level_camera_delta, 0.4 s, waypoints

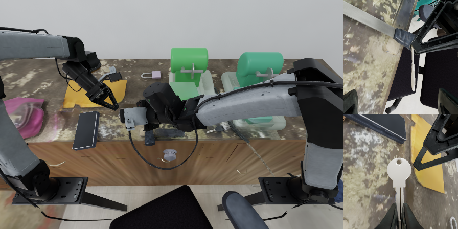R -135 434 313, -78 51 38, -10 -68 72, 7. L -210 421 342, 66 64 -38, 30 -70 -65, 76. Camera 535, 0 81 58, 100 0 0

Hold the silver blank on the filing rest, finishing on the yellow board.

R501502500500501500493 L517503481498498500486
